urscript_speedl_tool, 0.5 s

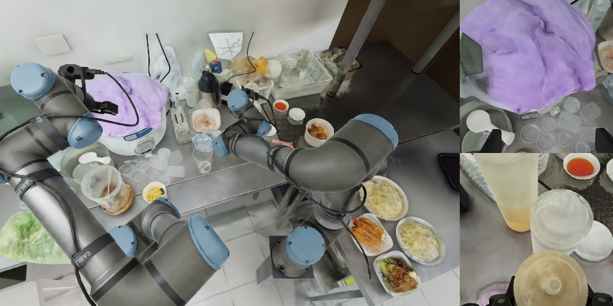R 102 921 765, 22 87 45, 91 -1 -42, 55. L -409 637 546, -3 87 49, 100 2 2, 88. Camera 1070, 2 85 53, 100 -2 0

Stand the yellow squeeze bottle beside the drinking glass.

speedl(in_tool([-0.148, 0.000, -0.146, 0.00, 0.00, 0.00]), a=5) # right
rq_move(212) # right
speedl(in_tool([0.000, 0.000, 0.000, 0.00, 0.00, 0.00]), a=5) # left
rq_move(0) # left
